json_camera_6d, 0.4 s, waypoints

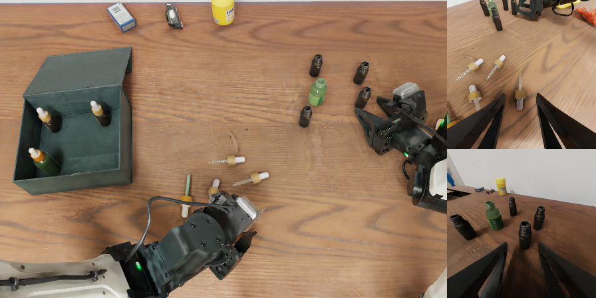R 298 -84 779, -44 -65 62, 88 -44 17, 49. L 30 133 672, 62 -20 76, 66 66 -36, 48. Camera 711, -5 -44 -90
{"right": {"position": [0.298, -0.084, 0.779], "rotation": [-0.159, -0.625, -0.765, 0.882, -0.438, 0.174], "gripper": 0.049}, "left": {"position": [0.030, 0.133, 0.672], "rotation": [0.431, -0.725, -0.537, 0.659, 0.660, -0.362], "gripper": 0.048}}

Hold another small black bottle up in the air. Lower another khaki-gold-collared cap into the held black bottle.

{"right": {"position": [0.288, -0.101, 0.803], "rotation": [-0.152, -0.634, -0.758, 0.895, -0.414, 0.167], "gripper": 0.050}, "left": {"position": [0.038, 0.142, 0.706], "rotation": [0.458, -0.728, -0.510, 0.652, 0.665, -0.364], "gripper": 0.048}}
